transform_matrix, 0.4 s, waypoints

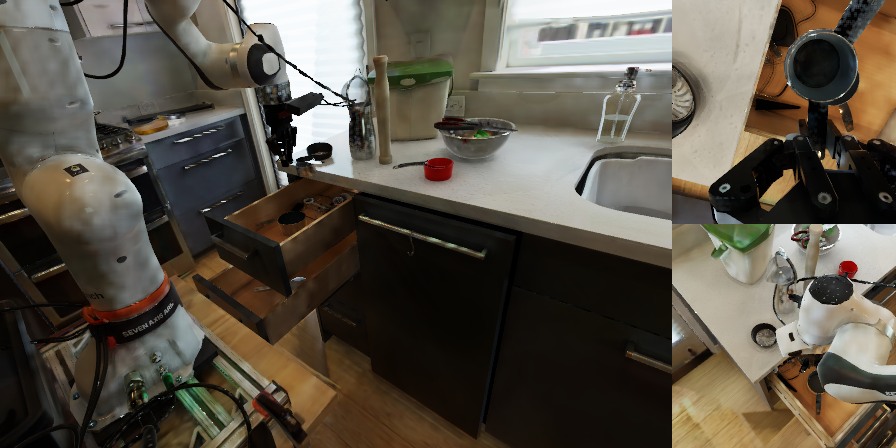R 516 184 49, 0 3 -100, -95 -32 -1, 18. Camera -64 -567 365, 61 61 -51, 65 -75 -13
matrix: 0.320 -0.947 -0.003 0.516 -0.947 -0.320 0.035 0.184 -0.034 -0.008 -0.999 0.049; gripper: 0.018

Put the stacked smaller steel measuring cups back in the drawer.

matrix: -0.027 -0.999 0.023 0.476 -0.992 0.030 0.123 0.199 -0.124 -0.019 -0.992 0.016; gripper: 0.000
